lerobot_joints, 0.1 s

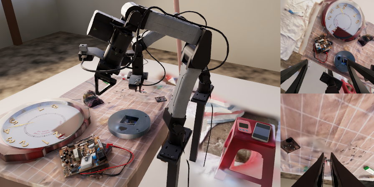R joints 36 114 86 -63 0 -73, 299 -16 52, -1 0 -100, 95 31 -1, 18. L joints 41 77 97 -84 6 11, 222 394 296, 41 20 -89, 47 -88 2, 98. Camera -200 939 644, 39 -77 -50, -89 -45 -1
{"right_j1.pos": 35.5, "right_j2.pos": 113.5, "right_j3.pos": 85.5, "right_j4.pos": -62.5, "right_j5.pos": -0.2, "right_j6.pos": -72.8, "right_grip.pos": 18, "left_j1.pos": 40.6, "left_j2.pos": 76.7, "left_j3.pos": 97.2, "left_j4.pos": -83.9, "left_j5.pos": 6.3, "left_j6.pos": 10.6, "left_grip.pos": 100}

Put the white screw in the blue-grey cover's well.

{"right_j1.pos": 29.9, "right_j2.pos": 110.0, "right_j3.pos": 83.4, "right_j4.pos": -63.0, "right_j5.pos": -0.6, "right_j6.pos": -81.8, "right_grip.pos": 17, "left_j1.pos": 40.6, "left_j2.pos": 76.7, "left_j3.pos": 97.2, "left_j4.pos": -83.9, "left_j5.pos": 6.3, "left_j6.pos": 10.6, "left_grip.pos": 100}
